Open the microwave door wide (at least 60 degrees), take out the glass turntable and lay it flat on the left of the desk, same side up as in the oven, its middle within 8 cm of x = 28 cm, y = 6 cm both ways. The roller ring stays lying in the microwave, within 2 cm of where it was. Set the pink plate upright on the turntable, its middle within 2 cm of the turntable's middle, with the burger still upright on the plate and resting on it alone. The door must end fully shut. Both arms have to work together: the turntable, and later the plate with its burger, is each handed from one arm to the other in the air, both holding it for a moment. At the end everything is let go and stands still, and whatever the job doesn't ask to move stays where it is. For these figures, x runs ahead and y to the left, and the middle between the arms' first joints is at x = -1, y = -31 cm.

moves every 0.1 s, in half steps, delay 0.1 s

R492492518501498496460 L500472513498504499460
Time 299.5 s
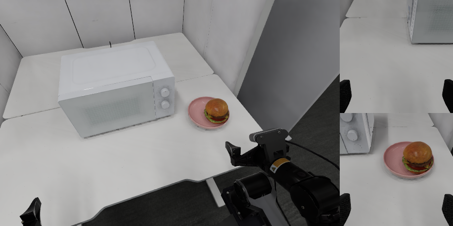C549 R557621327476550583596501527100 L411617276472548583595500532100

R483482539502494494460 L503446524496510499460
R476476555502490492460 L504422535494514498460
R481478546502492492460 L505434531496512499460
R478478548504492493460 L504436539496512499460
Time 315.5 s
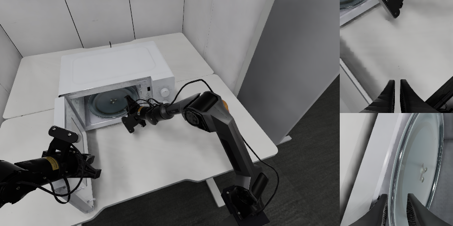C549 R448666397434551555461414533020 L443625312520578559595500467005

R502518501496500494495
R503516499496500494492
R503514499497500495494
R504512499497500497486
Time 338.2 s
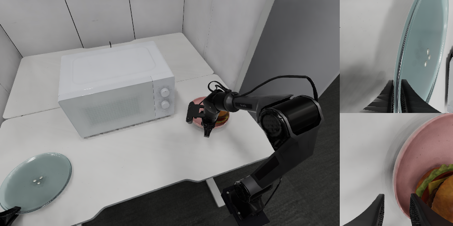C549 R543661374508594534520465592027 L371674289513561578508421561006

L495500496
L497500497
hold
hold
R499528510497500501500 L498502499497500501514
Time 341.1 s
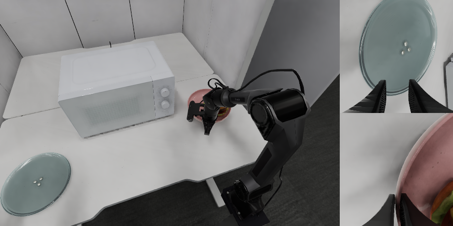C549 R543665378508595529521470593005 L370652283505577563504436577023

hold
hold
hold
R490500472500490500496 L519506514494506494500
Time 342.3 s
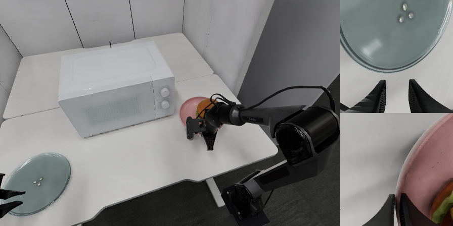C549 R537663357498595532494468594005 L387654294526586544512452587024

R472504443498466499496 L526500529482502505500
R466504441498460499496 L533500534481504507500
R456504440499454497496 L544498541480506510500
R451504442497450497496 L547496542479506512500
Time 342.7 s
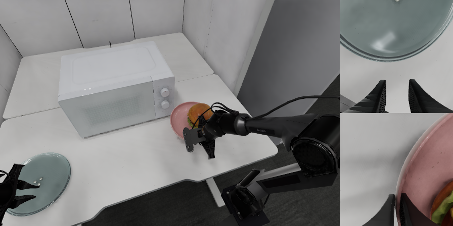C549 R531662349491594532474467591005 L395655299529590531518463591024

R446504451497452497496 L549492543484504516500
R443504455497450497496 L549490543488502517500
R434502462499452497496 L553486544494502519500
R426502470499452497496 L559484546496502518500
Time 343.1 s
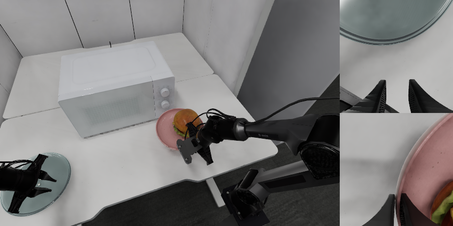C549 R522662342484595528450468580005 L406655304525595519526475593024

R417502478499452497496 L563482545503502518500
R411502482498452499496 L565480546505500516500
R433502487498466499496 L543482537508498513500
R431502486500468500496 L543478535512498510500
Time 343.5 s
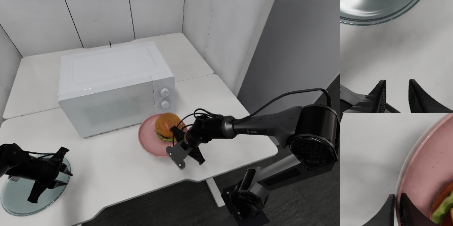C549 R511661339479595523433469567005 L417653308519597516532479592024

R425504484498466499496 L554476534513500511500
R431504486498470499496 L550476533512500508500
R427504485498468499496 L555476530515498505500
R426504483499470497496 L558474529518500504500
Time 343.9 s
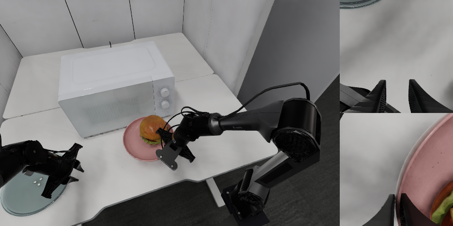C549 R499660338474595519421468553005 L427651311514598517536479591024

R428504483499470497496 L560474528518500504500
R452506485499478497496 L538478525514498502500
R463508486497482497496 L533478521515498500500
R464508487497486497496 L532480519513498498500
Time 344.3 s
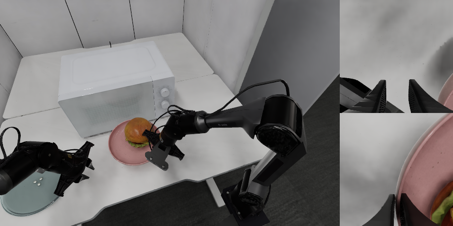C549 R489660337471595515415467542005 L435649312512597521538476589024

R464508487497486497496 L534478519513498498500
R468506488499488497496 L529480520513498498500
R475508488499490497496 L526480519513498498500
R478508489497492497496 L521482519513498498500
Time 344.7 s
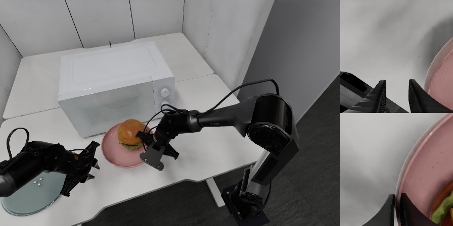C549 R484660336470595513412468536005 L440648312512597523539474588024

R480508489497492497496 L519482519511498497500
R480508489497492497496 L519482519511498497500
R480508489499492497496 L519482519512498495500
R484508491499494497496 L515482518511498497500
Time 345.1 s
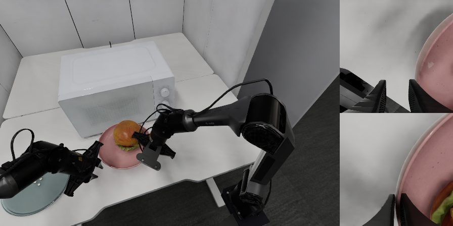C549 R481660336470595512411468532005 L442647312513596524539473588024

R490508491 L511484518511498497500
R494508492 L507486519509498497500
R499508491 L505486518509498497500
R498508493 L503486518509498497500
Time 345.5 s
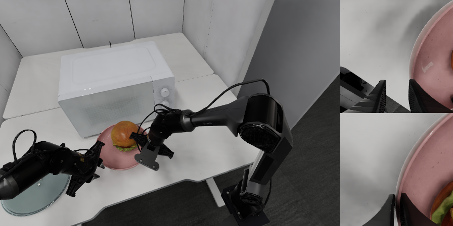C549 R480660335470595512411468531005 L443647312513596525540472587024

R498508493 L503486518509498497500
R498508493 L504488514507498498500
R498508493 L501494509
R499506496 L501498504
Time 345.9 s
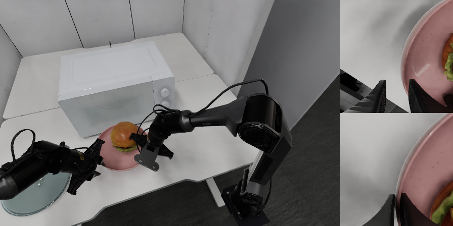C549 R480660335471595511410469531005 L444646314514595528539469587024

hold
hold
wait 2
L508526509
L514544515
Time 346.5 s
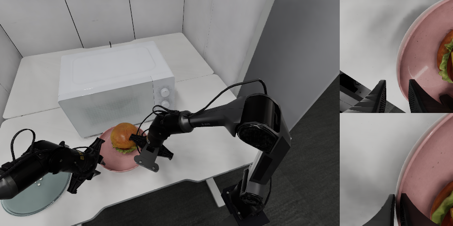C549 R480661334471595511410469531005 L444645315514594530538467586024

L515558518
L508550507
L505546504
L503542503
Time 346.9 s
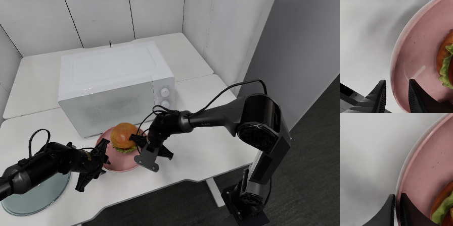C549 R480661334471595511410469531005 L446652318514594531538466586024

L503542503
L502534501
L501530498
L499530496
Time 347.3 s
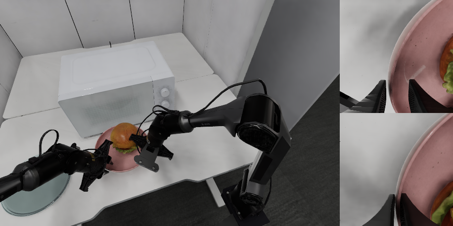C549 R480661334471595511410469531005 L447655320514594531538466586024

L499532496
L499532497
L499532497
L499528496
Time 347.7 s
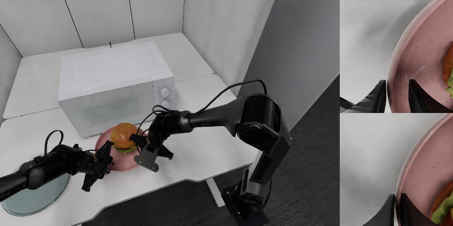C549 R480661334471595511410469531005 L447658321514594531538466586024

L498522493495500503476
L497518491495500503476
L499512496497500501489
R497498497 L501508498498500499495
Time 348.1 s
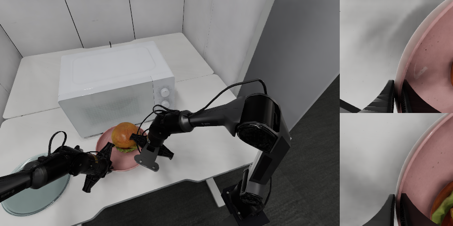C549 R480661335472595511410470532005 L447660320513595530538467586006

R497498497 L501508498498500499495
R497498497 L501506498498500499495
R497496497 L500506500
R496496499 L500504500
R496496499
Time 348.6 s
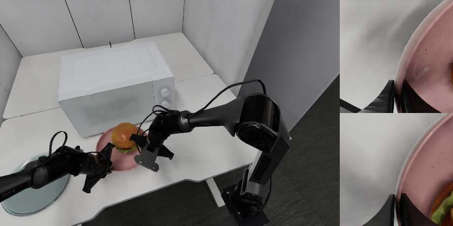C549 R480661335472595511410470532005 L447661319513595529539468587006

R496496499
R498496499
R498496499
R496496499
R498496499
R498496499499500502524 L499496502503500499495
R498496499499500502524 L499492502
R509470499500500500516 L501482503507500498495
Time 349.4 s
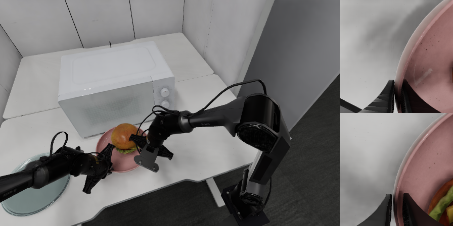C549 R478659334468594511411466530026 L447662319513595528538469587006

R534456498498502493500 L503472505509500497495
R539454496497502491500 L503470505509500497495
R542458494495502488500 L477474493509494499495
R542466494495502488500 L450480478507488498495
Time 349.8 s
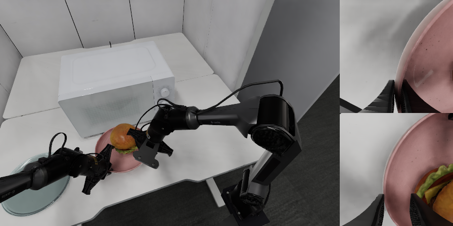C549 R479649334466593512412464529027 L446661318514595529538468587006

R540472494495502488500 L440484472504484499495
R544472499497506491540 L433488468504480499495
R547472503498508493540 L431488467504478499496
R547476504497510495540 L438488470506480500495
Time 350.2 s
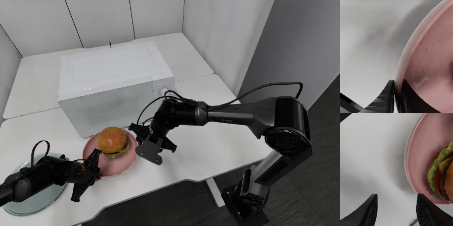C549 R482641333465593512412462529061 L435662312510595530527469591006

R549482510499512497538 L436490471506478500496
R553490517498516499526 L431490472506474500495
R553500517498518499510 L435490475506474500495
R553508517497518501500 L432492476506470500495
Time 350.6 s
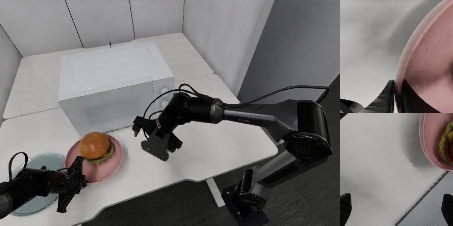C549 R486634334459590516416456532099 L424663306505595531513469594006

R551508516499520504500 L428496475506468500495
R546512515497518501500 L441494481506474502495
R546512515499520504500 L438496482506470502496
R551510518500520506500 L432498482506464502496
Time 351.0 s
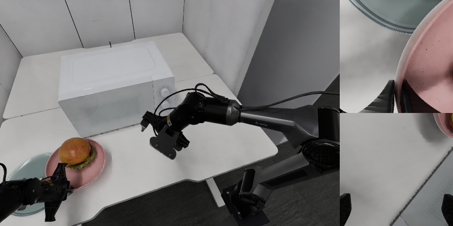C549 R491632336454587521422450537099 L414664301500595531497469595006

R544514514499518502500 L447496489506472502496
R546514515499518504500 L443498488506470502495
R548514515498520506500 L435500488506466502496
R553514517502520507500 L425504484506460502496
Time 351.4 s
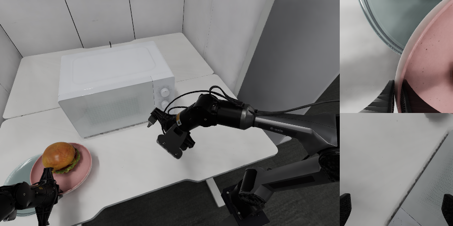C549 R496629338449582527429443541099 L404666298494595531478469592006

R548514513500520506500 L431506486505464504496
R543516511498518506500 L443506488503470503496
R533522508496514499500 L464502495503482503496
R531524508496512499500 L470500497501486503496
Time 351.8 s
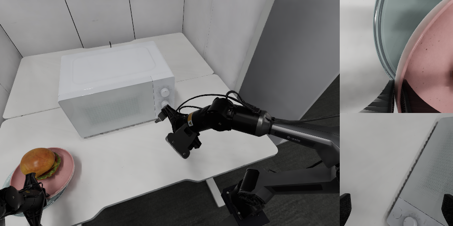C549 R500627339445577533437436543099 L395668295488595530461468586006

R530524505497512497500 L472500497501488503496
R529524507497512497500 L470498497501486503496
R527524507495510496500 L471496499503488503496
R527526507496510494500 L475496500503490503496
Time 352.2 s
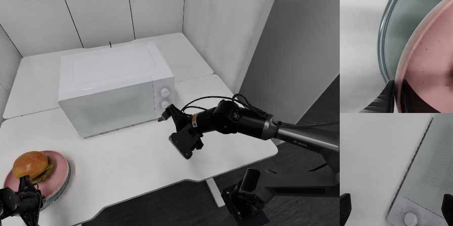C549 R502627339443574535441433545099 L391669294486595528454468583006

R527526507497508495500 L477494501503492503496
R525526506496508494500 L477494501503492503496
R525526506496508494500 L477494501503492503496
R522526505496508494500 L480494502503494503496
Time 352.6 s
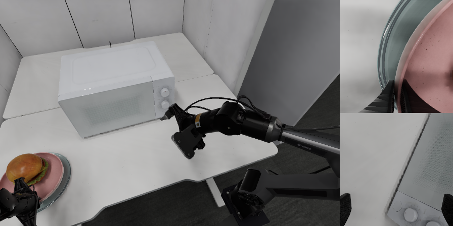C549 R504626340442573537443432546099 L388670293484595527450468580006

R518528502496506492500 L487492506
R518528504494506492500 L491490508
R516528503494506492500 L493490508
R516528501495504490500 L494490506
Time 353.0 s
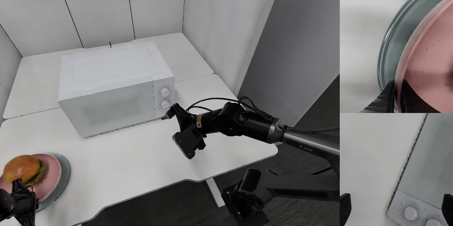C549 R504627340442572537444431546099 L388671292484595527449468580006

R514524502494504492500 L494490506
R512518502496504492500 L494490506
R508514501497502495500 L494490506
R504512499 L496492505
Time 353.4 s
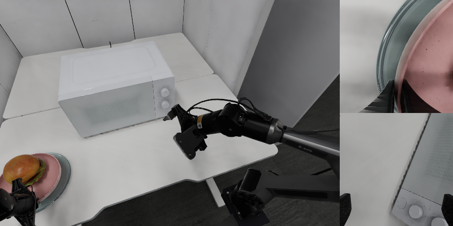C549 R506629340444574538444433549099 L387670293483595528449468579006

R503508499 L497494503
R500502500
hold
hold
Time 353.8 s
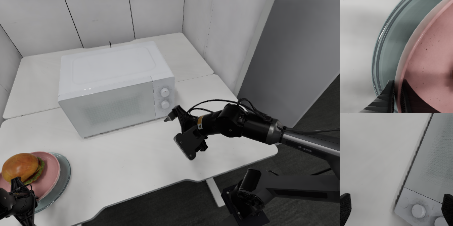C549 R506629340445575537443434549099 L387669294482594529449466579006

hold
hold
L500516500
L499532502498502499496
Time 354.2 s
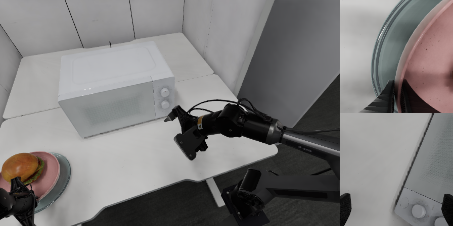C549 R506629340445575537443434549099 L387669294482594529449466579006

L499536502
L500536500
L503532497
L503530497
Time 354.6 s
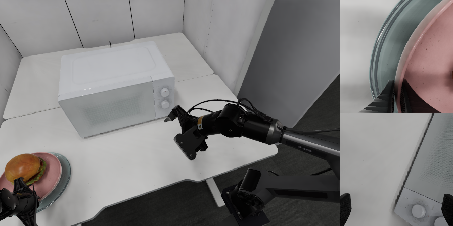C549 R506629340445575537443434548099 L386674295482594529450466580006

L504522495
L504516495
L504512495498500499519
L504510493499500497519
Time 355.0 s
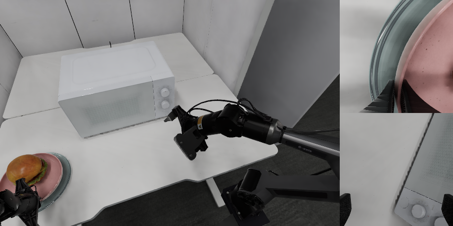C549 R506629340445575537443434548099 L386675295482594529451465580009

L507510492497498497514
L510514488495500496500
L510512488495498496500
L508512488495500496500
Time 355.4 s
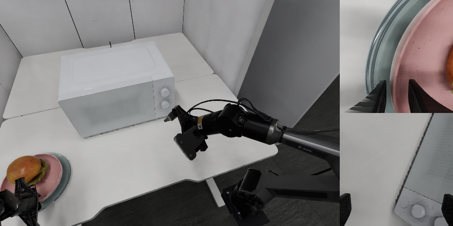C549 R506629340445575537443434548099 L385675295481594530450465579023

L507508492
L504506493
L503504497
L508474488
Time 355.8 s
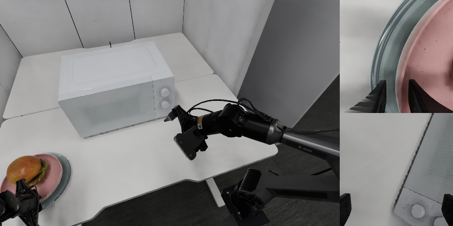C549 R506629340445575537443434548099 L386676294482594529450466580023

L512446481
L517418472
L520404469
L519384468506498506540
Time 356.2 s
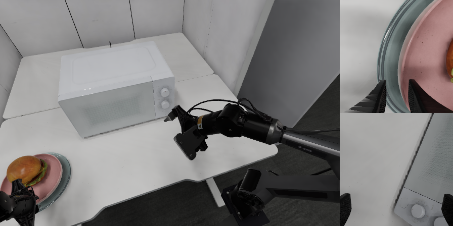C549 R506629340445575537443434548099 L389666291483594529450467580023

L520370464515498511540
L517362466527498521540
L519360468532500525540
L511406478524500518530
